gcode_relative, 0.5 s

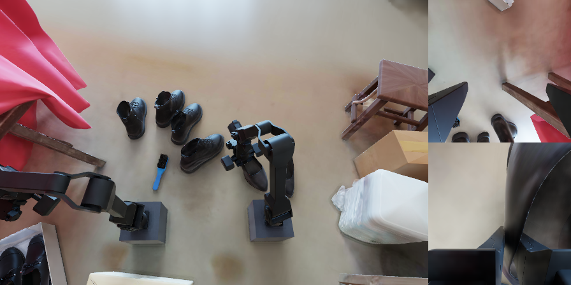R 255 -160 70, -10 -4 -99, 42 -91 -1, 4. L 68 540 326, 19 17 -97, 50 83 25, 86. Camera -154 -18 1085, 46 -2 -89, -2 -100 1

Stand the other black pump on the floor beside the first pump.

T1 G91 G1 X8.7 Y-40.2 Z-10.3 A-0.8 B0.3 C-18.7 S0.0
